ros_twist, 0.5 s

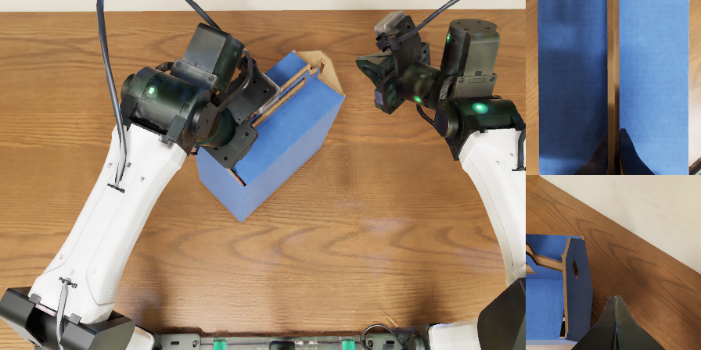R 458 -130 258, 63 61 -49, 70 -72 -1, 0. L 326 77 257, 25 -26 -93, -71 -71 1, 5. Camera 53 36 883, 32 0 -95, 0 -100 0

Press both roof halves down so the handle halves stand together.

right_twist: {linear: {x: -0.005, y: 0.000, z: 0.003}, angular: {x: 0.03, y: 0.01, z: 0.01}}
right_gripper: {position: 0.000}
left_twist: {linear: {x: 0.003, y: 0.000, z: -0.001}, angular: {x: 0.00, y: -0.01, z: 0.00}}
left_gripper: {position: 0.021}
